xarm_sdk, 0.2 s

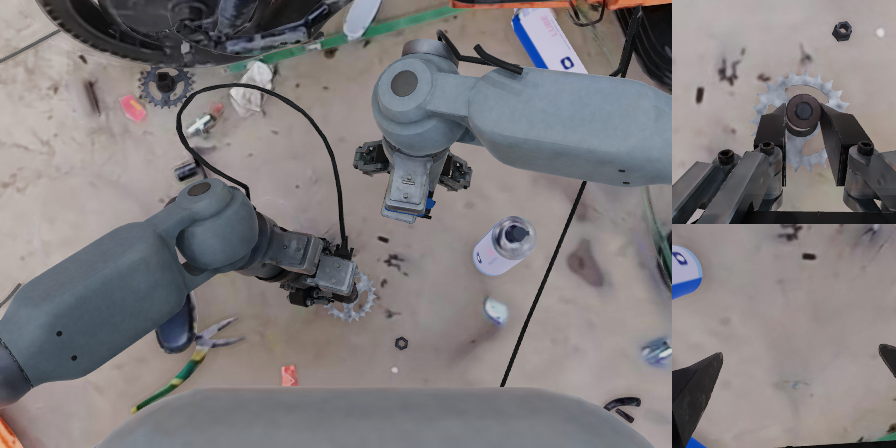R 382 -91 154, 1 -5 -100, 20 98 -5, 101. L 246 -9 76, -13 -52 -85, -97 25 0, 21. Camera 109 8 1189, 20 0 -98, 0 -100 0
right.set_servo_cartesian([382.4, -90.5, 153.9, -177.2, 0.9, 168.3])
right.set_gripper_position(846)
left.set_servo_cartesian([246.0, -9.3, 75.8, -179.9, -32.2, -104.7])
left.set_gripper_position(174)

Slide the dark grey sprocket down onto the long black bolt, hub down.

right.set_servo_cartesian([382.4, -90.5, 153.9, -177.2, 1.0, 168.2])
right.set_gripper_position(850)
left.set_servo_cartesian([246.1, -8.2, 60.1, -180.0, -32.2, -104.5])
left.set_gripper_position(0)
